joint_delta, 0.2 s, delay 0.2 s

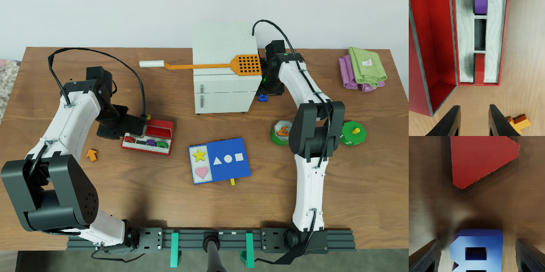R joints 5 147 125 -57 0 3, 536 -211 17, 18 0 -98, 3 -100 0, 57. L joints 6 103 78 -63 0 106, 332 292 111, 2 0 -100, -99 16 -2, 23. Camera 67 33 794, 34 -1 -94, 0 -100 1

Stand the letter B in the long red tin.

R501499502499499499501 L499501502499492499499
